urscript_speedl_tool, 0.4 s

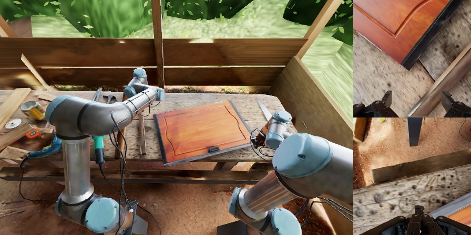R 535 878 469, 0 100 0, -98 0 22, 0. L -208 852 771, 0 100 0, -62 0 -79, 87. Camera 939, 2 78 62, 100 -2 0

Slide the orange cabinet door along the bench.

speedl(in_tool([0.000, 0.000, -0.001, 0.00, 0.00, 0.00]), a=5) # right
rq_move(255) # right
speedl(in_tool([0.022, -0.008, 0.049, -0.01, 0.00, -0.05]), a=5) # left
rq_move(0) # left
